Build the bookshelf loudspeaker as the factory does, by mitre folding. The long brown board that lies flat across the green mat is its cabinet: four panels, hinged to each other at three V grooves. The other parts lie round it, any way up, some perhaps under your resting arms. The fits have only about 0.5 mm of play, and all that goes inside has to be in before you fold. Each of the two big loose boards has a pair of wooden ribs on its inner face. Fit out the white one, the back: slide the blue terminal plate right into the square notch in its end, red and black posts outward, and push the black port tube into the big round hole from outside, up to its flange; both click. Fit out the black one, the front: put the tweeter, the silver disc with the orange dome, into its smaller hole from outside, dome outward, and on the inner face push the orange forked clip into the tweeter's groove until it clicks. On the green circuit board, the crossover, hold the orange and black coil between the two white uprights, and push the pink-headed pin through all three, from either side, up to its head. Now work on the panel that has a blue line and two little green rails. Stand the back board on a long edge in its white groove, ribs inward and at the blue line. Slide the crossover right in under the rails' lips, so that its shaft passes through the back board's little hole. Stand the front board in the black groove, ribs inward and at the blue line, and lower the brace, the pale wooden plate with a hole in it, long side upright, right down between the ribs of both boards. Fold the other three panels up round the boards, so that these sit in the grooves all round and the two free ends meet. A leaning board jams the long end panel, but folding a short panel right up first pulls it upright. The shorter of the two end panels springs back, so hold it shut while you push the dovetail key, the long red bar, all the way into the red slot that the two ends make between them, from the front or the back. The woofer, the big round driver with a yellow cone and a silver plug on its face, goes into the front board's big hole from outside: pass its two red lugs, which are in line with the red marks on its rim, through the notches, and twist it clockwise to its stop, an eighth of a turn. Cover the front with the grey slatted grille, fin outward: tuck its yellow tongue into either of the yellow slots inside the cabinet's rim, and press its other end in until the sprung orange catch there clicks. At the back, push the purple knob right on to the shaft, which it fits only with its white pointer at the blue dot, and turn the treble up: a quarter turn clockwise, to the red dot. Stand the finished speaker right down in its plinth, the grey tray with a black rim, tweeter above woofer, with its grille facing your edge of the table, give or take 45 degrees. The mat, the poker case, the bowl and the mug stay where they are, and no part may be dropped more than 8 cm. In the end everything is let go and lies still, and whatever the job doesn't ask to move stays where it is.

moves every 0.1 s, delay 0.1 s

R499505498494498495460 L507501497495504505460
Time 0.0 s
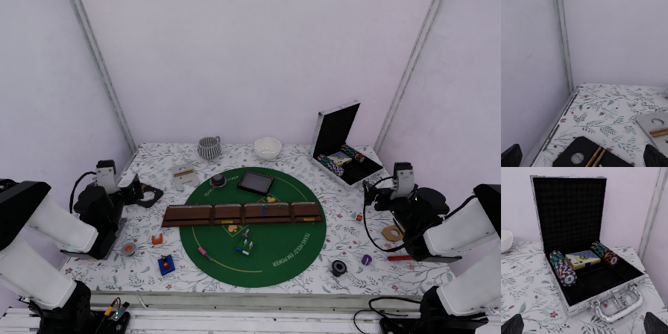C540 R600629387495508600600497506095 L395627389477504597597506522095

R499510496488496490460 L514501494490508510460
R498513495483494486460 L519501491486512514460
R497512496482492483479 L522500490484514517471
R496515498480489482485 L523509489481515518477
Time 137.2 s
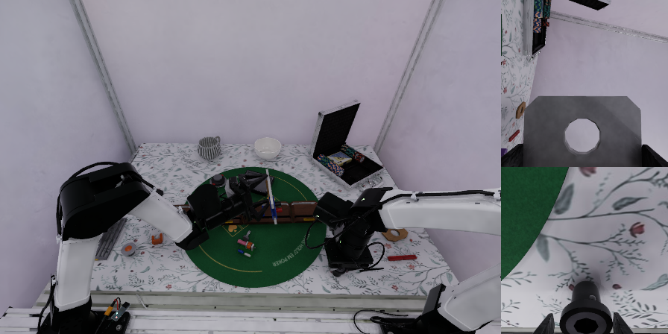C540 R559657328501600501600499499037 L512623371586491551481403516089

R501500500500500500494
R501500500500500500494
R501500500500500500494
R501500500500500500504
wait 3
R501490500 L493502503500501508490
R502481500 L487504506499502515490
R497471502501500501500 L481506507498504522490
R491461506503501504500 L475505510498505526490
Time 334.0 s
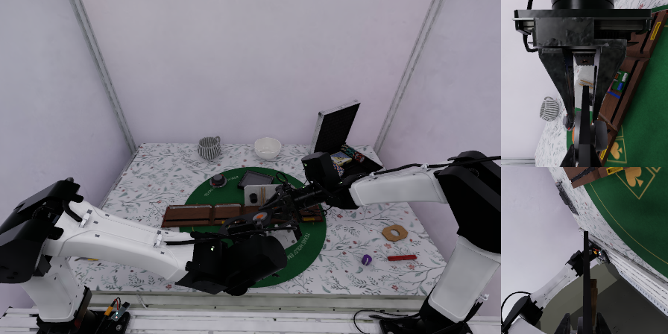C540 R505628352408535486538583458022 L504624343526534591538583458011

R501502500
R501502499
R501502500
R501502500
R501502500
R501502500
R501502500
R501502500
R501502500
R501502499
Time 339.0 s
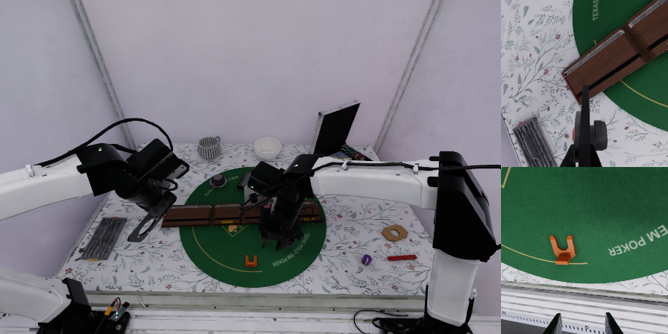C540 R510642333480598490598519490034 L438622357495587549583531454010

R481524500509496484500 L481503487483494488490
R482521500508496486500 L484500488486495488490
R484521498506496487500 L485498489487495488490
R491517499504498489500 L490497488488497487490
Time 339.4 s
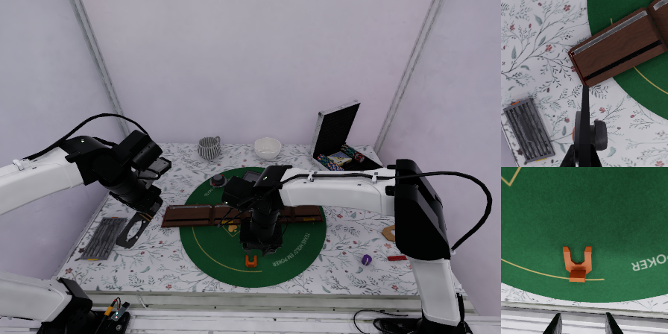C540 R502648333491600497600509496034 L429623357496592538590520462010

R492513502504499490500 L491496490489497487490
R494512501504499492500 L495494491490498488490
R498509499503499493500 L499493491492500489490
R501508498502500494500 L502492492493500489490
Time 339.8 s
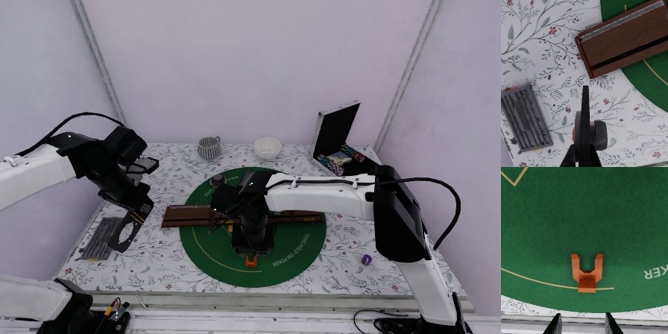C540 R499651333496600500600504499034 L422624356499595531594511468010

R501506499501500495500 L502492493494500490490
R501505500501500495500 L502492493495500490490
R500505500501500496500 L503492494495500490490
R501506500501500496500 L503492494495500490490
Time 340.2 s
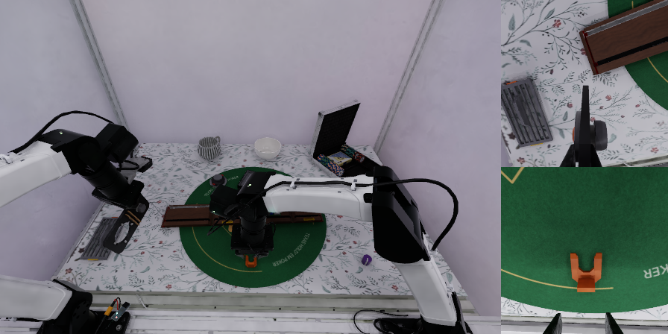C540 R499651333498600500600502499034 L419624356501596527596507472010

R501507499501500496500 L505492494496501491490
R501505498501500497500 L508492494496502492490
L510493494497503493490
L511493494497503493490
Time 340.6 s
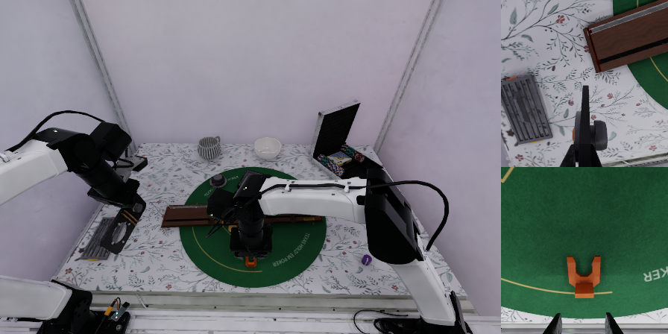C540 R499653332502600501600498499034 L417624356503597526597504474011

R500498501 L511494495497503493490
R500498501 L511494495498503493490
R499498501 L509495496498503494490
R499498501 L507497496498502496490
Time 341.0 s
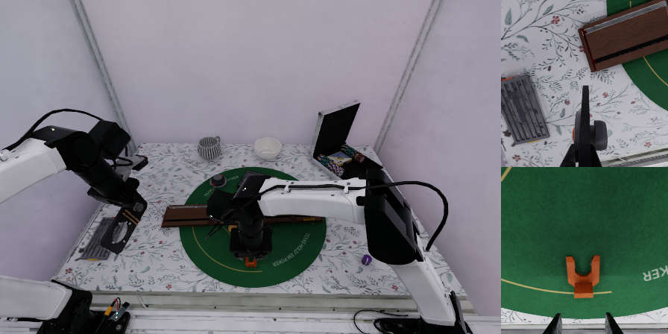C540 R499653332502600501600498499034 L419623356507597525596500473010

L504498497499501498490
L503499499
hold
hold
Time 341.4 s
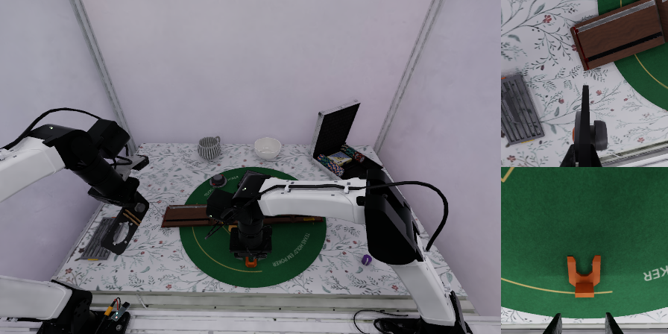C540 R499653333502600501600498499034 L420622355509597523596497472011

hold
R500506501
R499512501
R499515501499500501500
R500518501
R502521500
R502522500
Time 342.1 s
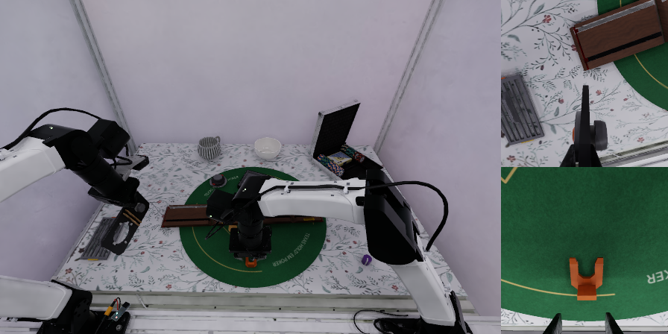C540 R499655333501600502600499499034 L420622355509597523596497472010

R502521500
R501521500
R502522499
R502522499
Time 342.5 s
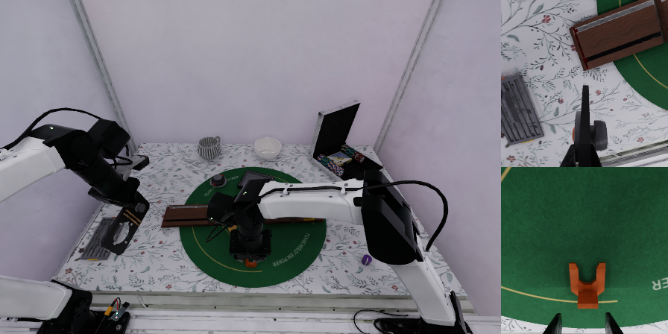C540 R498657333500600502600500499034 L420622355509597523596497472010

R503520499
R503517499
R503515499
R504514499
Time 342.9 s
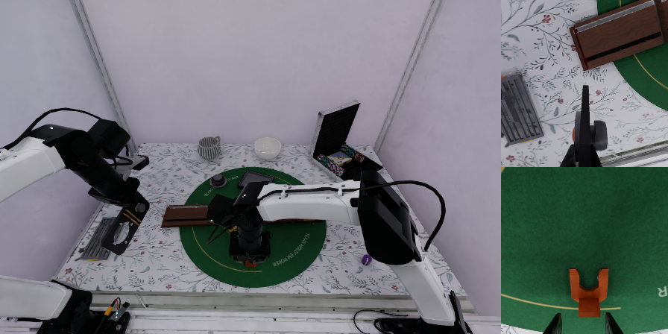C540 R498658333500600502600500499034 L420622355509597523596497472010

R504514498
R504514498
R504512498
R502508499
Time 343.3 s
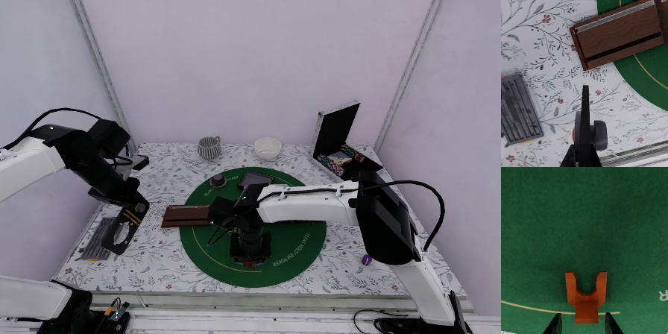C540 R499661333501600501600499499034 L420622355509597523596497472010

R500503499
hold
hold
hold
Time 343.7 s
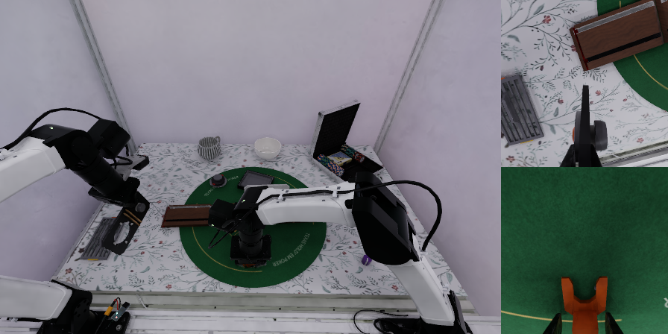C540 R499662332501600500600499499034 L420622355510597524596497472010

hold
R501499500500499500476
R500499500500499500476
R500499500500499500485
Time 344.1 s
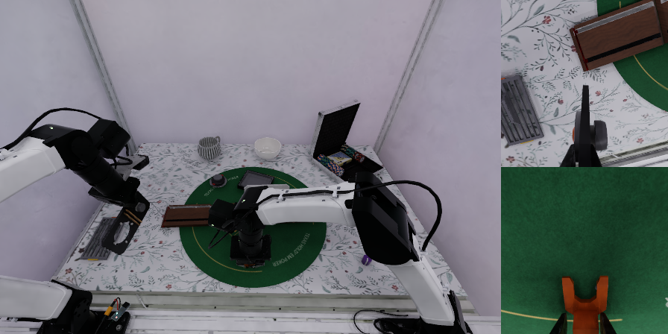C540 R499662332501600500600499499017 L420622355510597524596497472010

R500498500500499500494
R500498500500500500494
R500498500501500500494
R499498501501500501504
R499498501
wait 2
R501489500500500500500
R502480500500500499500
R505469500504495497500
R507458500508490495500
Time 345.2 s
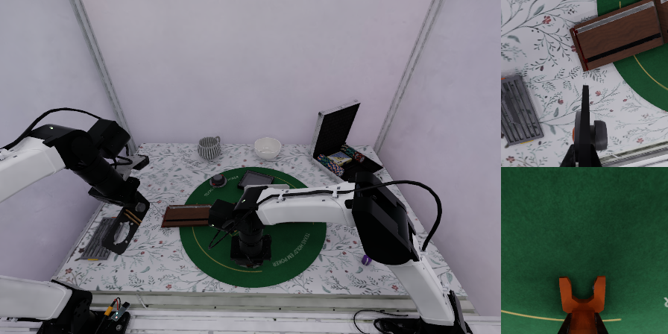C540 R500661332502600500600498500017 L420622355510597524596497472010

R509454503513485494500 L514497499504502495490
R511451503516482493500 L527493498508505490490
R512452502518479492500 L540490497512507484490
R513453503519478491500 L546485497515508480490
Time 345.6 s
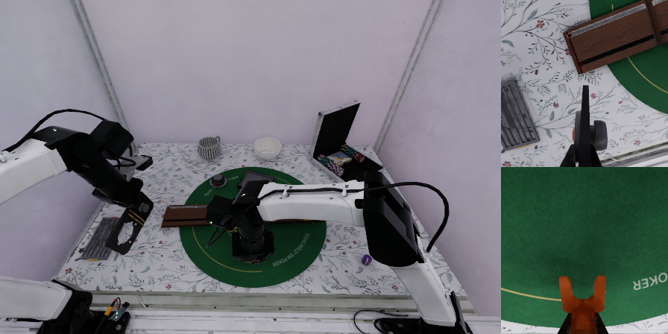C540 R502653332508599510599491513017 L425622354514595527594495468010

R514454505519478489500 L549481499516508477490
R514455506520478489500 L551480501516509476490
R514454507520478488500 L552480502515510475490
R514454507520478488500 L553479502515511475490
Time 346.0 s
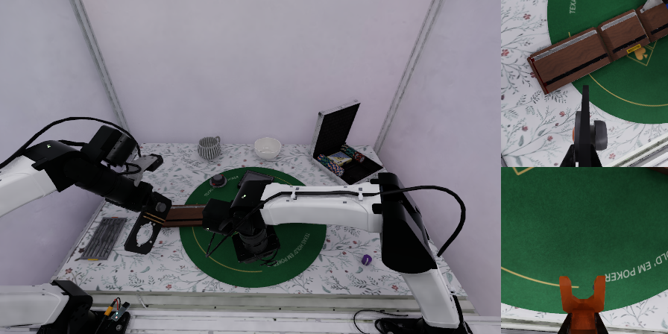C540 R506645333514595527593477531017 L439619352534587537589484457011

R515453507520478488500 L553477502515512474490
R514452508520479488500 L554475502515513474490
R515452508520479487500 L554472502515514473490
R516453507520479486500 L555470502515515473490
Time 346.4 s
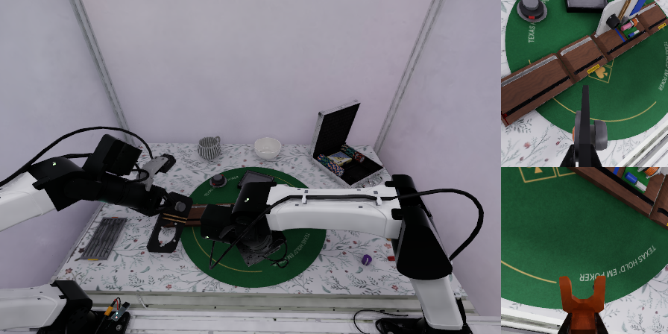C540 R509637333517589541583464542017 L450618351551576540581474447011

R516455507521479485500 L555468501516516473490
R517456507521480484500 L555466500516517473490
R519457507521480483500 L555465500516518473490
R519457507521481482500 L554465499515518473490
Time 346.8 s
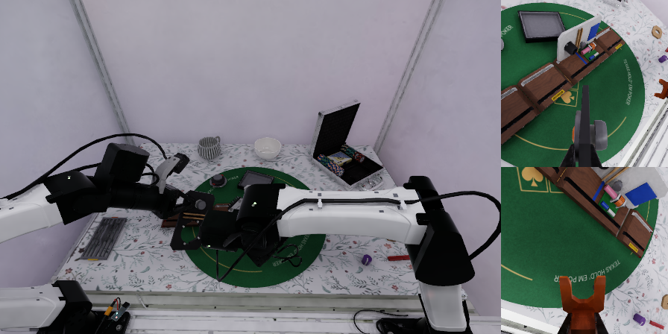C540 R512628334518580557569448551017 L464615350570561538566466433011

R518457507521481482500 L554466499515519473490
R517456507522481482500 L553466497514520474490
R516456507522481482500 L553463495515521473490
R516455507522482482500 L552461494515521473490
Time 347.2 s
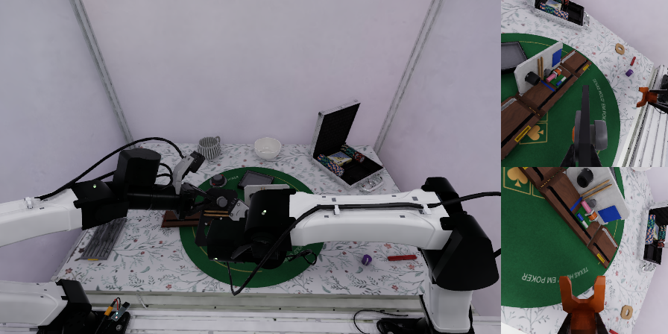C540 R516619335518566573548429552017 L480611350586541529546461420011

R515454507523483482500 L550461492516522473490
R514454506523483482500 L548460491516522474490
R514455505523484482500 L546460490516522475490
R512457504522485483500 L541458489516521476490
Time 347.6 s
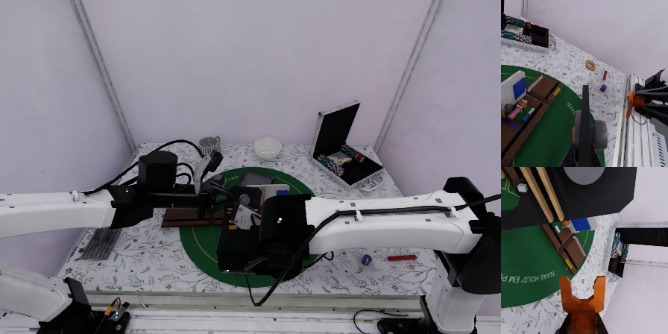C540 R520610336514551585528416546017 L495610349596525516524461411011

R510462504519488487500 L533455490515518478490
R508464504518489487500 L527452492515516478490
R507466503517490488500 L522454492514514480490
R506468503517491490500 L520459493513513482490
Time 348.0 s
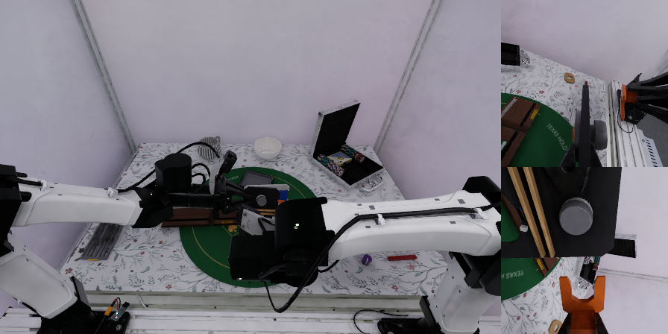C540 R523603337511539591512408538017 L504606348599511503507466406011

R504471501515492492500 L517465493511511485490
R501475504513494495500 L511468494509508488490
R497479506511495497500 L506471495508506490490
R496482508510496499500 L502473496507504492490
